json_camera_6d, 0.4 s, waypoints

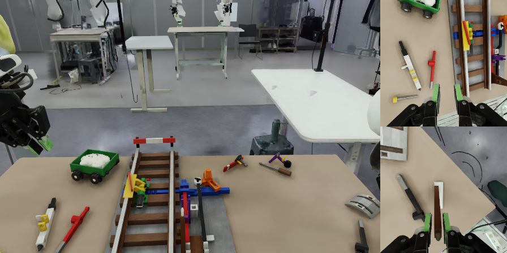R 470 203 620, 1 91 42, 69 30 -66, 16. L -341 48 645, 40 72 56, 91 -37 -19, 22. Camera 557, -1 -90 -43
{"right": {"position": [0.470, 0.203, 0.620], "rotation": [0.726, -0.295, 0.621, 0.688, 0.298, -0.662], "gripper": 0.016}, "left": {"position": [-0.341, 0.048, 0.645], "rotation": [-0.071, -0.586, 0.808, 0.912, -0.365, -0.185], "gripper": 0.022}}

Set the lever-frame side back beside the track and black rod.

{"right": {"position": [0.469, 0.195, 0.616], "rotation": [0.726, -0.295, 0.621, 0.688, 0.298, -0.662], "gripper": 0.000}, "left": {"position": [-0.341, 0.048, 0.645], "rotation": [-0.071, -0.586, 0.807, 0.912, -0.366, -0.185], "gripper": 0.022}}
